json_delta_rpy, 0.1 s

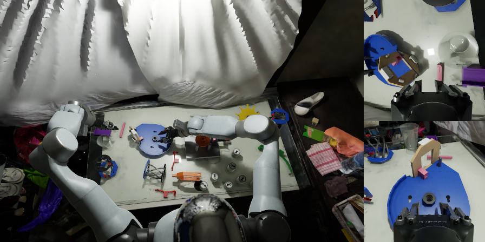R 526 150 52, 13 73 -67, 98 -18 -1, 44. L 569 391 120, 14 -39 -91, 22 91 -35, 29. Camera 14 46 1230, 46 -3 -89, -8 -100 0

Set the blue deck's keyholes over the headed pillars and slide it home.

{"right": {"position": {"x": 1.4, "y": 2.4, "z": -2.6}}}
